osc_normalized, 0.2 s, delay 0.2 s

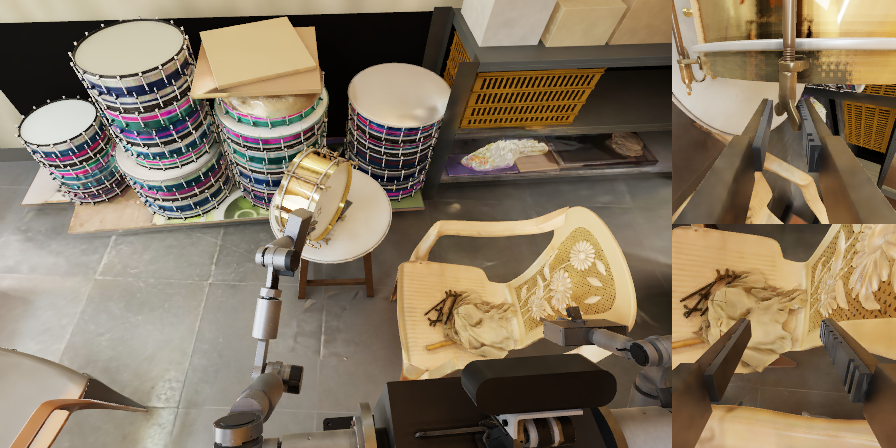R 317 -406 308, 56 -2 -83, -3 -100 0, 44. L 668 248 325, 70 -40 -58, 49 -32 81, 18. Camera -46 230 1328, 58 -4 -81, -7 -100 1

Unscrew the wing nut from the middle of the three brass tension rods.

[0.000, 0.000, 0.000, 0.000, 0.000, 0.000, 0.04, -0.003, 0.006, 0.003, 0.000, 0.000, 0.000, 0.64]
